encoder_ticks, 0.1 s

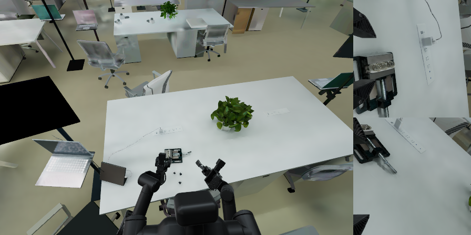R joints 9 -4 -2 -130 -74 47 -54, 466 -158 151, 76 13 -64, -31 -79 -53, 108. L joints -8 16 -17 -118 36 59 31, 541 132 122, 81 -9 -58, -11 -99 -1, 73. Camera -50 78 1301, 65 -3 -76, -3 -100 2
2147,1997,2025,564,1204,2585,1430,108,1958,2225,1851,709,2459,2714,2398,73

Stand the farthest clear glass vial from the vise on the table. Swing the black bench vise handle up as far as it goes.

2122,1998,2070,618,1184,2487,1405,108,1904,2217,1809,796,2464,2668,2402,72
